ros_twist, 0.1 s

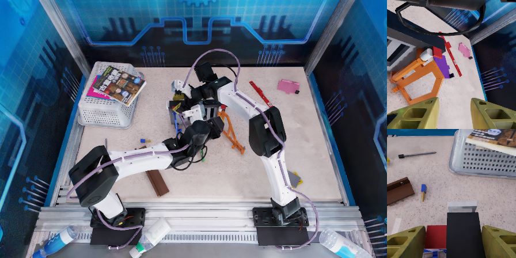R 418 91 167, -3 85 -53, 100 3 -1, 48. L 308 -66 215, 78 -53 -34, -14 -67 73, 27. Camera -151 12 970, 49 1 -87, 0 -100 -1

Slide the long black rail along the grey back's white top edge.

right_twist: {linear: {x: 0.000, y: 0.014, z: 0.000}, angular: {x: 0.00, y: 0.00, z: 0.00}}
right_gripper: {position: 0.046}
left_twist: {linear: {x: 0.000, y: 0.000, z: 0.000}, angular: {x: 0.00, y: 0.00, z: 0.00}}
left_gripper: {position: 0.027}
